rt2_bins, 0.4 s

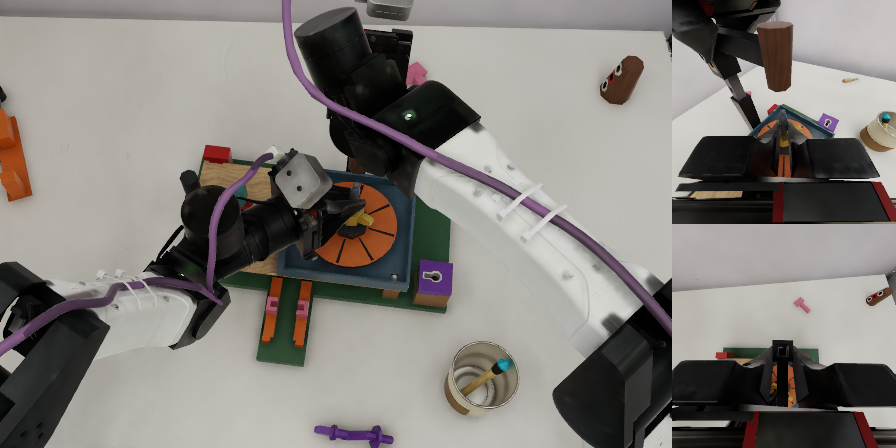R 474 -44 234, 85 -11 -51, -12 -99 1, 28. L 378 -33 143, 50 -86 0, -86 -50 0, 11. Camera -12 22 863, 44 -4 -90, -1 -100 4

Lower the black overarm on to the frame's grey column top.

0 128 128 128 128 128 128 255 128 128 128 128 129 128 255
